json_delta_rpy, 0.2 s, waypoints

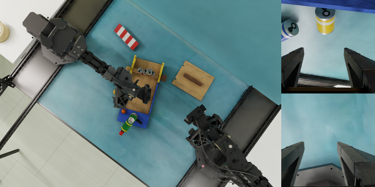R 48 -268 169, 5 20 -98, 97 -24 0, 40. L -36 112 66, -21 38 -90, -87 -49 0, 47. Camera -27 -23 1068, 5 3 -100, 59 -81 0

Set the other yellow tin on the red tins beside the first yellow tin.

{"right": {"position": {"x": -0.2, "y": 0.0, "z": 0.2}, "rotation": {"roll": 0.0, "pitch": 0.0, "yaw": 0.1}, "grip": 0.65}, "left": {"position": {"x": -0.7, "y": 0.5, "z": -7.2}, "rotation": {"roll": -0.3, "pitch": 0.1, "yaw": 0.0}, "grip": 0.77}}
